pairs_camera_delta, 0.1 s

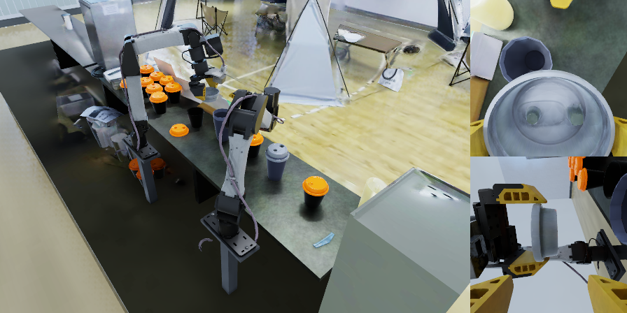R -12 -214 1300, -84 -33 43, -1 81 59, 58. L -110 -262 1336, 23 83 51, -41 56 -72, 88. Camera 852, 0 -79 -62

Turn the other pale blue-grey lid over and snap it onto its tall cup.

R: position x=-19 y=-11 z=+8 rotation rx=-0.1 ry=+0.1 rz=+0.1 grip=-1 | L: position x=-1 y=-1 z=+0 rotation rx=+0.2 ry=+0.1 rz=-0.2 grip=-3
